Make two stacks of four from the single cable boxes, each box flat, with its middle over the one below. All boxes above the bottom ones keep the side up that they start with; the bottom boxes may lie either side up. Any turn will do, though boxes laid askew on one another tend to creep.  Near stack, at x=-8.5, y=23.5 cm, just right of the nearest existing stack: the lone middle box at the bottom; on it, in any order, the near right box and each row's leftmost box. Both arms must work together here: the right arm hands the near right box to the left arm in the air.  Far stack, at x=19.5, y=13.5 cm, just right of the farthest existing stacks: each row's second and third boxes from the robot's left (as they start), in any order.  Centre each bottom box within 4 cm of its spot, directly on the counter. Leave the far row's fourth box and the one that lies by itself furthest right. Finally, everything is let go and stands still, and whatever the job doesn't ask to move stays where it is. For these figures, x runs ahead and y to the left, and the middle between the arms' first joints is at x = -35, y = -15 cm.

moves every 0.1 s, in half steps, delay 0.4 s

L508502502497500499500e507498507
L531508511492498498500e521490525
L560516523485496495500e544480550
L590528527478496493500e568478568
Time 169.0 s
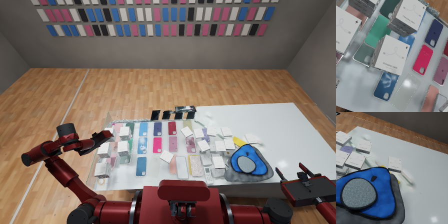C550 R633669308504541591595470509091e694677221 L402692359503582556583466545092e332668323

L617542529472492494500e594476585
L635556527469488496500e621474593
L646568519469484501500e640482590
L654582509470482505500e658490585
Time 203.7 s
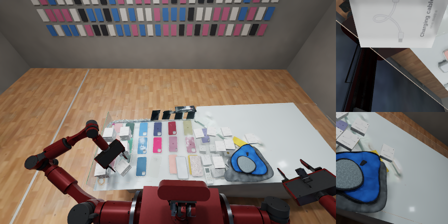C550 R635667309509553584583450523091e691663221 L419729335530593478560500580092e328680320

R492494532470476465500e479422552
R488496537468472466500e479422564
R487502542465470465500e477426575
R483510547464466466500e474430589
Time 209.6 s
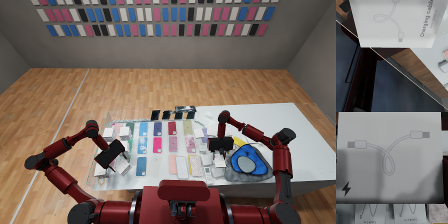C550 R582745349502587450400500496066e648686347 L419729335530593478560500580092e328680320

R496500501e497498502
R482498505503506498490e489494505
R465498509506514498490e484490508
R447496511507518500490e476486511
R431492512509524499490e468480514
R418490513509530499490e459476515
R404488515509532499490e453472516
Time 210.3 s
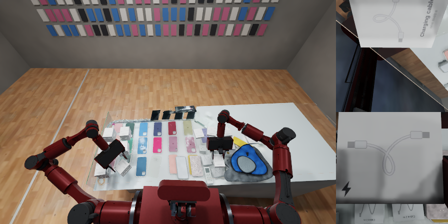C550 R581744350501587451400501499066e647685348 L419729335530593478560500580092e328680320

R395484511509536499490e448468515
R390482507508540502490e448466512
R385480506505542504490e446464512
R381476504502542503490e440462511
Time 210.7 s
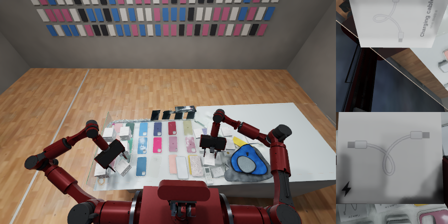C550 R564742353492591458402501521066e640680351 L419729335530593478560500580092e328680320

R383476500502542503490e438462507
R385474496501544504490e441460505
R389472494499542506490e441462501
R394474491497540507486e442464499
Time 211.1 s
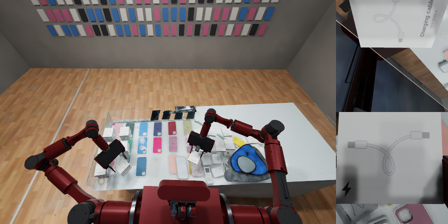C550 R543739354481592466412499547066e630674353 L419729335530593478560500580092e328680320

R401476488494536506486e447466496
R412476486494534506486e451468494
R422480487494530506490e458472494
R435484488494524506490e462478494
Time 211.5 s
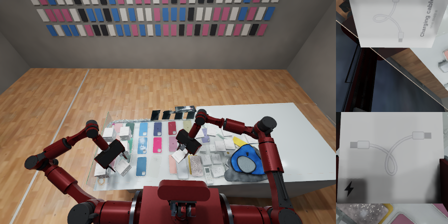C550 R515732354466591476436497577064e616665354 L419729335530593478560500580092e328680320

R449486488493520504490e471482495
R463490491495514503490e478486495
R478494495499508503490e488492496
R492498498e494498499
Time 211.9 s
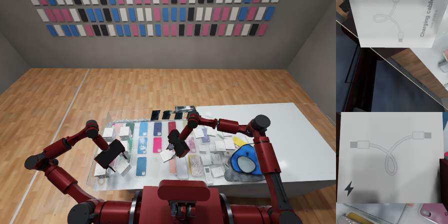C550 R497728351456588481458498591064e606659353 L419729335530593478560500580092e328680320

hold
hold
hold
hold
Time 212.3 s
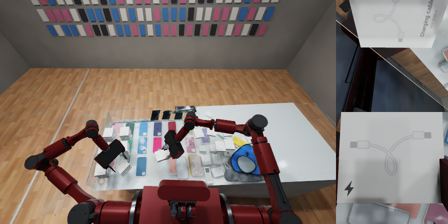C550 R490726350453586483467500594064e602656352 L419729335530593478560500580092e328680320

L504500502502502499500e500500500
L510502508508510497500e503498505
L516504513514518496500e507496510
L528504520520526494500e511492517
L536504526526534492500e516490521
L543504529532542491500e518488524
L551502531537546490500e522488526
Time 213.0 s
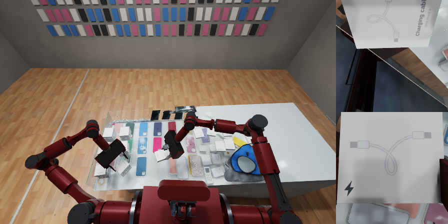C550 R490726350453586484467500594064e602656352 L420729336530593479562498578092e329680321

L557498532539552491500e525486531
L563496531542558492500e529484534
L570492526545562492500e532482534
L572488522548562493500e532480531
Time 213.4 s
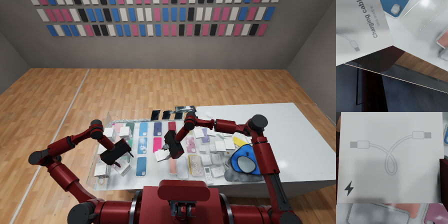C550 R490726350453586484467500594064e602656352 L427730341531594490579480557092e332678325

L575486520548564493500e532480531
L578482513549566494500e535480532
L577480505547564495500e537482531
L576478496547562495500e536482529
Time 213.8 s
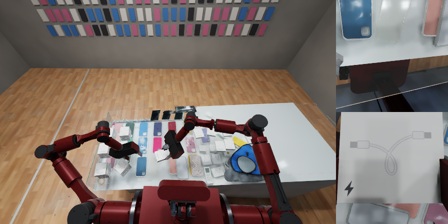C550 R490726350452586484467500594064e602656352 L443729348538592507593462502092e339674333

L573478491544558495500e534482526
L564478489541554497500e530484521
L557480484537548498500e529486519
L548484483531540496500e524488515
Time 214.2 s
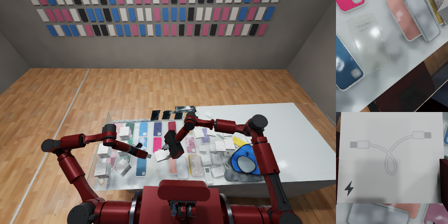C550 R490726350452586484467500594064e602656352 L460725351548585519577469445092e346670339

L540486484527532497500e520490513
L528488489519522500500e515492509
L516494492512514500500e509496506
L505498497504506499500e500500500
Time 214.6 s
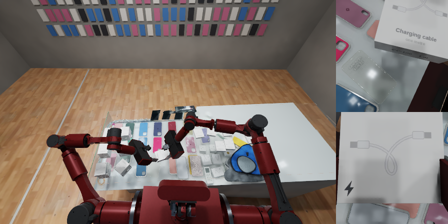C550 R490726350452586484467500594064e602656352 L473720348559578523548489413092e352667344

hold
hold
hold
hold
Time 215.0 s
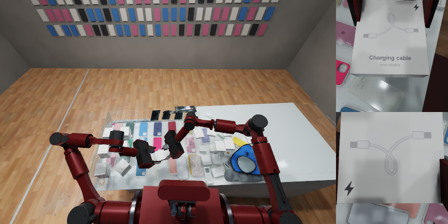C550 R490726350452586484467500594064e602656352 L478718345563574523534500406092e356666346

L504516507e503510505
L512544514e513526516
L512550511e515528516
L508526505e508516509
L503506501
hold
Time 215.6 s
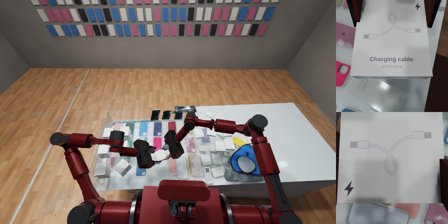C550 R490726350452586484467500594064e602656352 L479721347563574523534501406092e356667346

hold
hold
L500500500500500500460
L500500500500500500460
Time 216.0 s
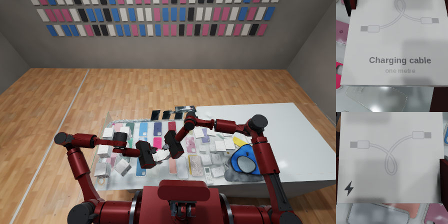C550 R490726350452586484467500594064e602656352 L480726348563574523534501406092e357670348

L500500500500500500482
L500500500500500500483
L500500500500500500484
L500498500500500500484
hold
